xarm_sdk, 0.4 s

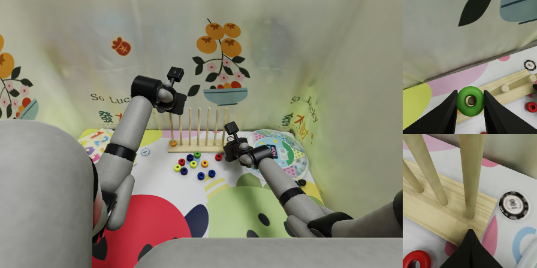R 618 -52 23, 67 36 -65, 47 -88 0, 0. L 644 139 226, 67 -24 -70, -35 -94 -1, 27. Base. Camera 67 60 667, 70 0 -71, 0 -100 1
right.set_servo_cartesian([617.9, -51.8, 23.1, 179.6, -49.6, 28.3])
right.set_gripper_position(0)
left.set_servo_cartesian([644.2, 138.9, 225.5, -179.5, -45.3, -20.8])
left.set_gripper_position(251)
base.move(0.0, 0.0, 0.0)

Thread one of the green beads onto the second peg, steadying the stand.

right.set_servo_cartesian([617.8, -51.8, 23.0, 179.7, -49.5, 28.3])
left.set_servo_cartesian([643.2, 138.4, 222.1, -179.5, -45.1, -20.8])
left.set_gripper_position(204)
base.move(0.0, 0.2, 0.0)
